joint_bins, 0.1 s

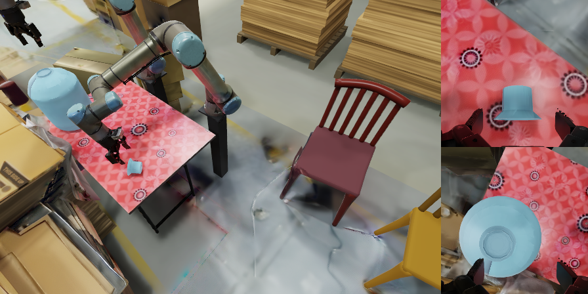R joints 76 -79 53 -65 -90 -35, 556 -308 491, 0 1 -100, -37 93 1, 88. L joints 68 -63 84 -97 -82 31, 611 248 132, -17 22 -96, 80 60 0, 87. Camera 836 1053 1059, -46 -40 -79, -62 78 -4

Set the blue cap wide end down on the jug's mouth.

128 128 128 128 128 128 255 129 131 133 121 128 129 254
